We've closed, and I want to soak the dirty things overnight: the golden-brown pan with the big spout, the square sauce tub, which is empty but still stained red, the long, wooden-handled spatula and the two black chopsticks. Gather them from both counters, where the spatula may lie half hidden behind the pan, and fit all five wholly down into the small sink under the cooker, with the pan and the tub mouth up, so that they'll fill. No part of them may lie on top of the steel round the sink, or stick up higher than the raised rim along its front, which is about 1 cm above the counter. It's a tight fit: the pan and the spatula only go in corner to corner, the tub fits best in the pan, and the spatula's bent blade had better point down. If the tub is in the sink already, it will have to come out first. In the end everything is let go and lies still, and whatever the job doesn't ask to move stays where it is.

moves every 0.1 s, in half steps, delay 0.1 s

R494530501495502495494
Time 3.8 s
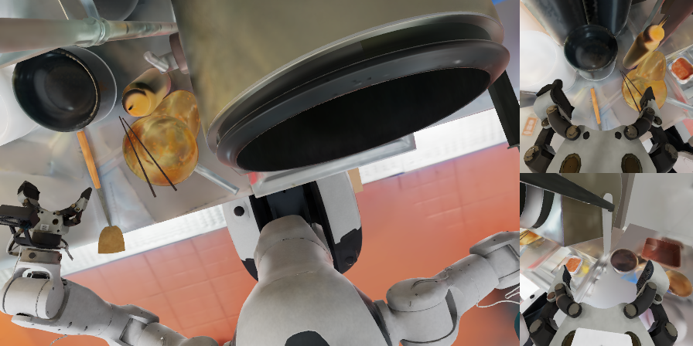C612 R628667219431529566569501572121e644691117 L388699169511559580599495490121e414698057

R487560502489504492494
R484562499487504492500 Le487478481
R484562499487504492493e507494465 Le484474477
R484568499488504490493e510490459 L501506496
R484584497484506487495
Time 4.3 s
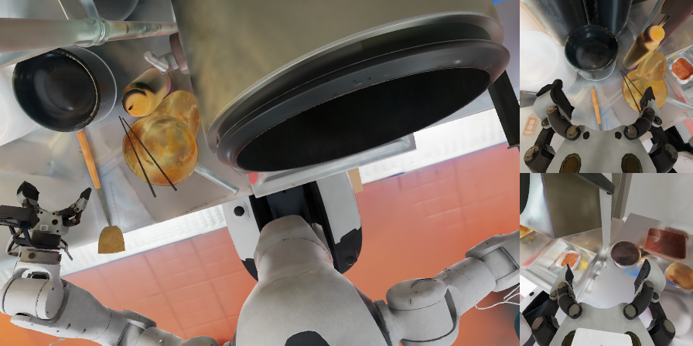C612 R625679220436538566572501569112e644693113 L388699169511559580599496490121e413695055

R486558497489504492500
R484554497491502494494 Le489478484
R486564499487504492494e502496480 Le487476483
R482578499485506491500e502494478
R486558497489504492500
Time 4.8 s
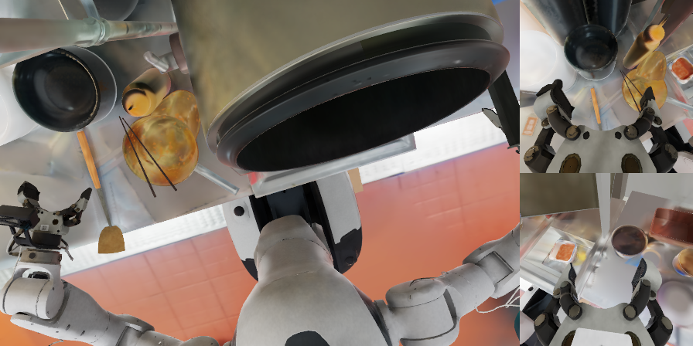C612 R622695220443550565576502565104e643693108 L388699168511559580599496490121e412693053

R485556495489502492493
R484564499488504490493
R480576498486504489500
R484552497491502494500
R480552496491504494493
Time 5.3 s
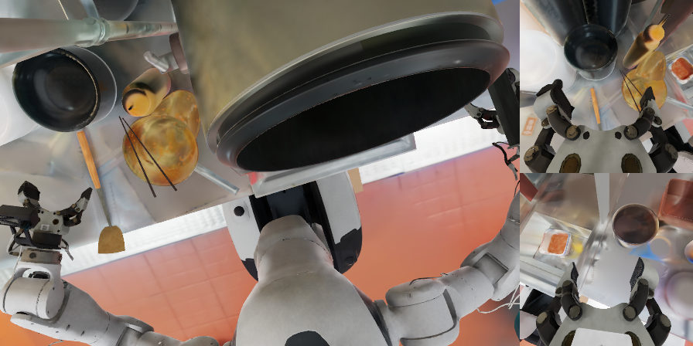C612 R619711220450561561578502562098e643694106 L388699169511559580599495490121e412693053

R476562496489506492494 Le495490493
R469572492488504490500 Le493488493
R476548496491502494500
R471546492493502495493
R467554494491504492493
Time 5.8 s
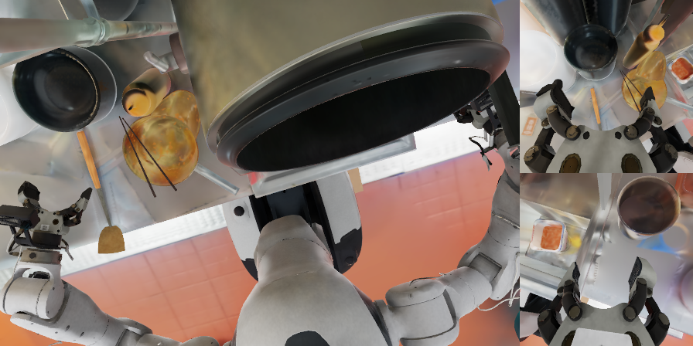C612 R614725219457569558581501559091e642696105 L388699169511559580599496490121e411692052

R455564489489502492495
R467542494493502495500
R461536491495502495494
R454542487495504493494
R443550481495502493500
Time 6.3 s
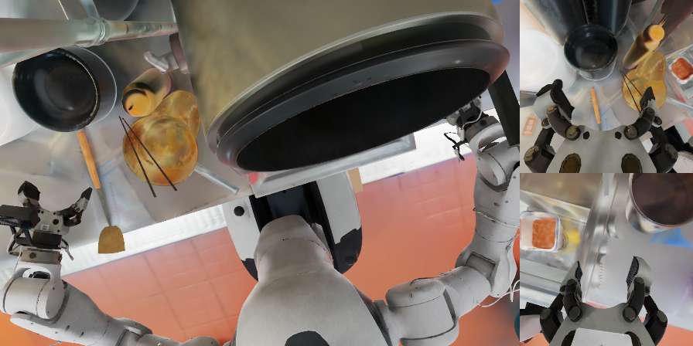C612 R605739216465576554584499555081e640698105 L388699169511559580599495490121e411691052

R458534488
R454530487496500497494
R448532484497502495494
R433536477497502495500
R452526485
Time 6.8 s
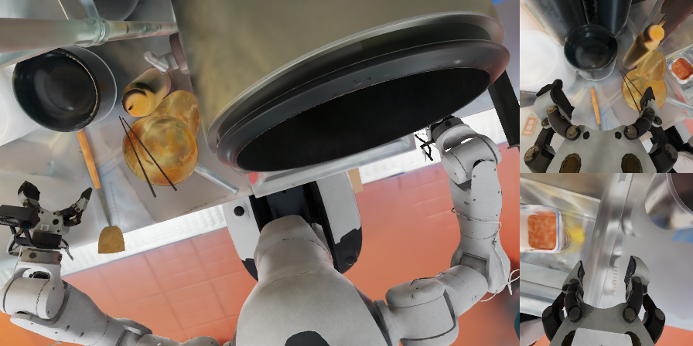C612 R594747213470579553585497553076e639700105 L388699169511559580599495490121e411691052

R448520484498500498500
R442520483
R425524476500500498500
R448518482
R444512481500498500492 L512512502494494499494
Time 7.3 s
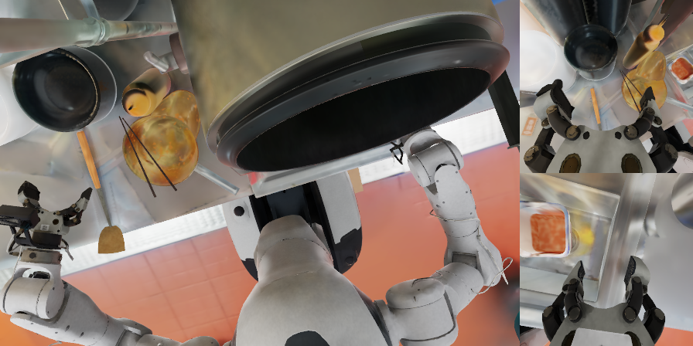C612 R579754208473581553585495552075e635704106 L388699169511559580599495490121e411691052

R439512480502500498492 L524522504488490500494
R424514473502500498495 L534530504486490501495
R445510479 L524520504492492500500
R444506481 L526522505490492500493
R439506480502500498500 L530530504486488499493e492488500
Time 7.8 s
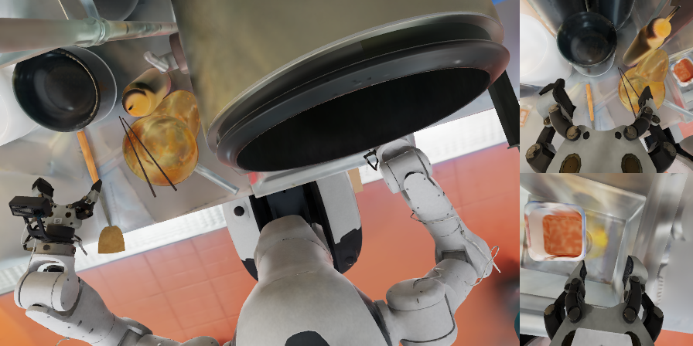C612 R567757203475580554586492551068e631708108 L393704170504567575600494501113e411691052

R424508473 L538530505486488499495e487482502
R443506481502500500500 L526522503490492500500
R444506481502500500493 L528524503488492500492
R435508478502500498493 L530526504486488501492
R422508471502500500495 L538530503486488501495
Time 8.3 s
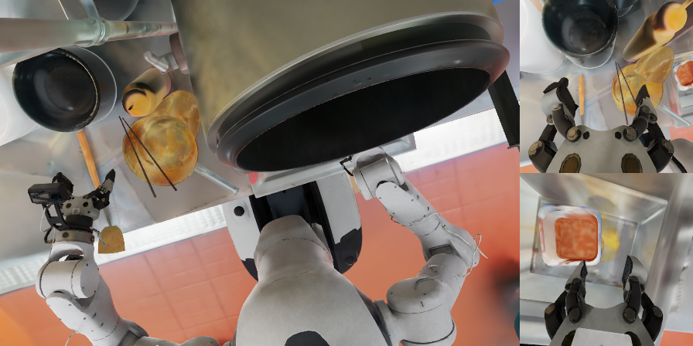C612 R554759199477580556586489550064e625713109 L400711170498574567599493511105e409688053

R443504481 L528520503490492500500e484478509
R444508481502500500500 L528520501490492500491e482474511
R441512481 L529526495487490502491
R424516469502500500500 L540534493486490501493
R447510480 L529522497490492500500
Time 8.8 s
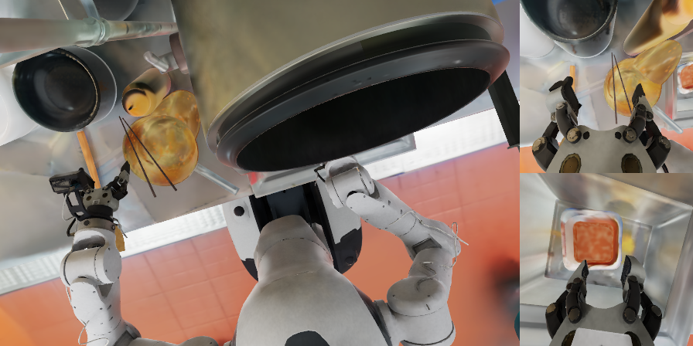C612 R539761193479578558586487549062e615719110 L408718170491581557597495523094e405685057

R445514477500498500492 L530522493490492500489e485480515
R443518479500500498492 L534530484488488500489e485476515
R432524471500500500495 L541536479484490499492
R449516478 L529524485488494500500
R459520482500500502493 L525518488494494501487
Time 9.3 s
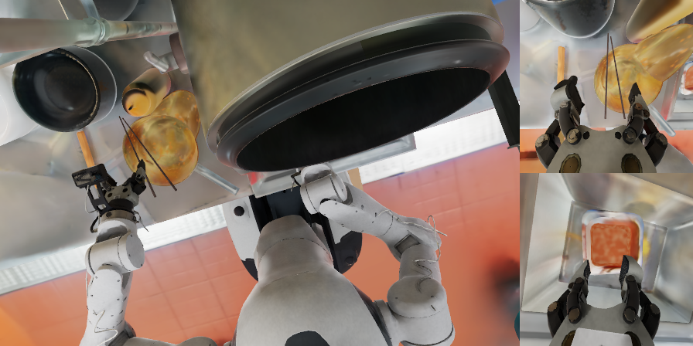C612 R525765187479578559586486549054e605724109 L416726166487588546594497533083e403682061

R468522488500500500493 L523518486494494499488e492486509
R470524484 L525518486492496499492e490484508
R476516489 L514512488494496501500
R481514490 L514510492
R485510493 L511508494498498500500
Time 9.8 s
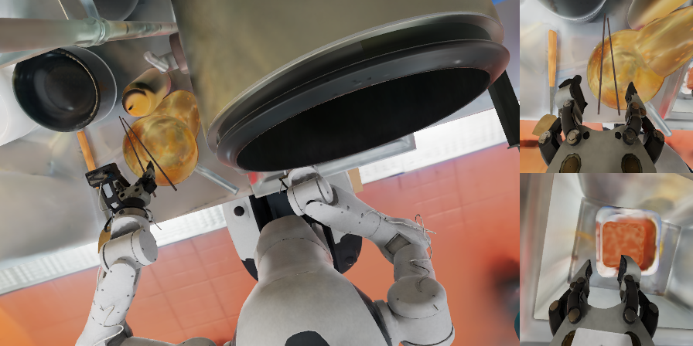C612 R518770184479578559586486549048e600725108 L420730162485590541593498538071e402681063

R487510493 L509508494
R489508496 L509506496498498500500e495488507
R489508496 L507506495e492486509
R489506496 L505504497498498502500
R491506496 L507504495
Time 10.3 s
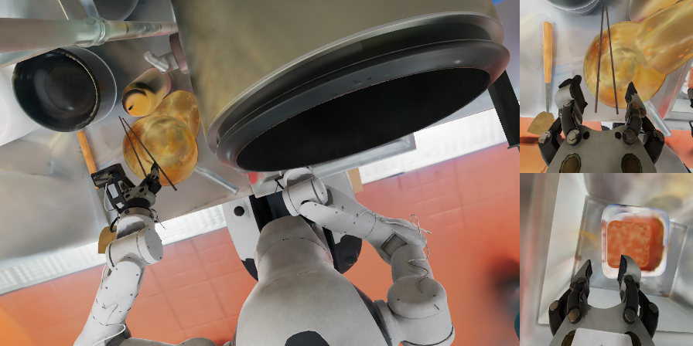C612 R516773182479578559586486549048e597726107 L422732161484591538592499540071e401679064

R494504499 L506500499
hold
hold
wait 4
R495522517 L496524509498502500500
R490544533 L492548519
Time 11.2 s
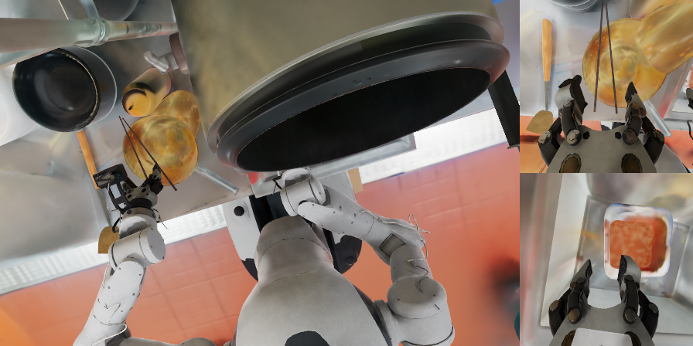C612 R514775183479578559586486549048e595726108 L423734161484591538592500539071e402681065

R492554541 L490560522498502500500
R490552541 L490558521
R491542535 L491546517
R493532527 L493536513
R497516514500502500460 L497520507500500500460
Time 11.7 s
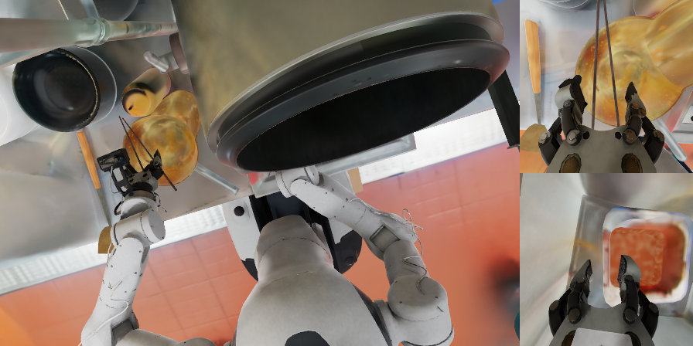C612 R512785191479578559586486549048e591727111 L421746165485591537592500539071e404686067

R501506504500502500460 L497506504500500500460
R502500502500500500464 L498500502500500500460
R502502500500500500484 L498500500500500500460
R502502500500500500487 L498500500500500500471
R502502500498500500487 L498500500500500500487
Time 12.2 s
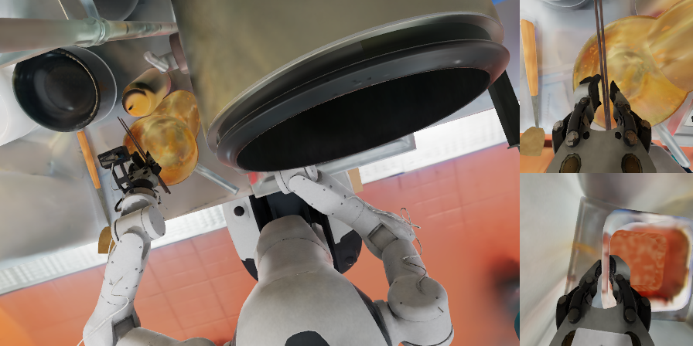C612 R511786192479578560586486548013e589727112 L421747166485591537592500539013e405687067

R502502498498500500487 L498500500500500500489
L498500500500500500489
L498500500500500500489
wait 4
R500472498
R500442500
R495444507
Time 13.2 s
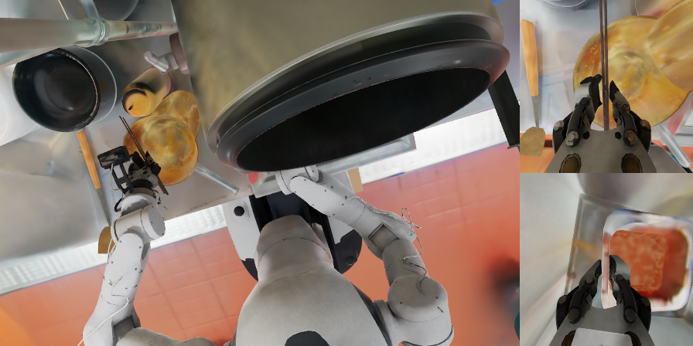C612 R512784191480579558586486548013e590727112 L421747166485591537592500539012e405687067

R496440509 L500490500
R503430507 L500482500
R500414510 L502474502
R498440512 L502482502
R502422513 L502466502
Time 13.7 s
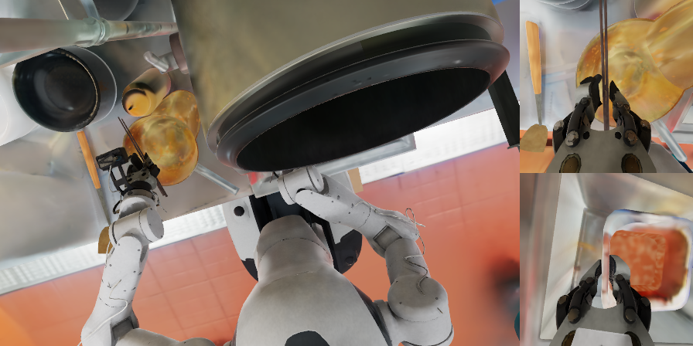C612 R513770191480579558586487549013e592727113 L421745166485592537592500538012e404686067

R508396510 L502450502
R511388518507500503490 L529452506508506501490
R517408517506500503490 L560472505512512502490
R522420512 L577486500510516502490
R512444512506498503490 L553494498506510501490
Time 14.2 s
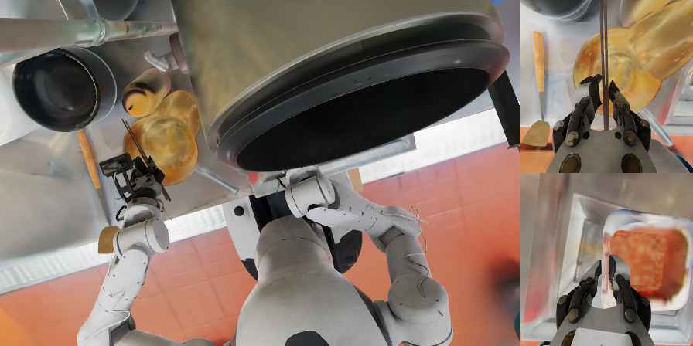C612 R517750192480580557586486549013e593726117 L427736166485590542594499534012e403684068

R530468514506496503490e513500484 L553490500506510501490
R557482513504494501490e535496474 L565488502508512501490
R573484512502496500490 L581486501510516502490
R553488510 L557490501508512501490
R553492512502498498490 L558494503506510499490
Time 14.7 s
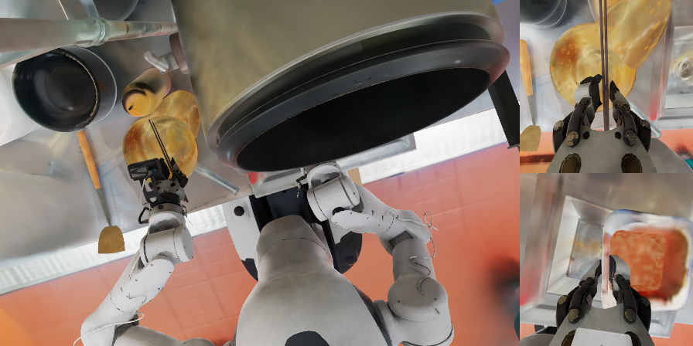C612 R529744194477579557584486552013e601724114 L443734166489586549597499523012e405688071

R561494512502494500490 L568496507506512501490
R577494514504494501490 L584496506506514501490
R555496510 L556494505504510501490
R555498508502498498490 L557500509502510498490
R561496510502494500490 L564504514502510500490
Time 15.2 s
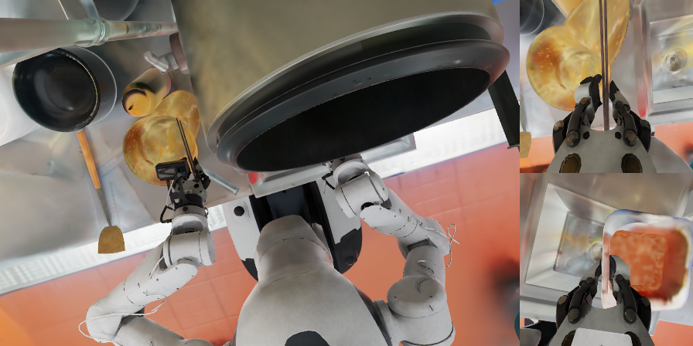C612 R541744196474578556582487556013e612721111 L456733167492584553599500516012e408692077

R579494515502494498490 L581508515502510500490
R555496510e554468494 L555504512502508500490e529530532
R555496510502498498490e554464492 L554510514500508500490e535532531
R563496510502494498490 L562516518498506500490
R579496513505494497490 L576518520496508497490
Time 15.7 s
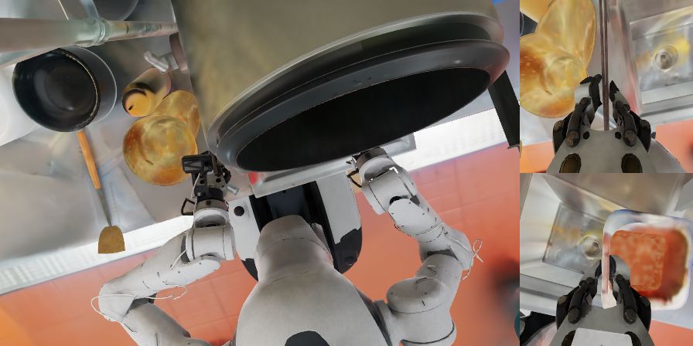C612 R555744197470578554579488561013e625713107 L471735171495584554600501509012e415698087

R553498508 L552510516498506500490
R555500508500498498490 L548514517498504500490
R563498510500494500490 L559520521496504499490e538514546
R581498513502496498490 L570524526494506499490
R555500508 L547514519498506500490
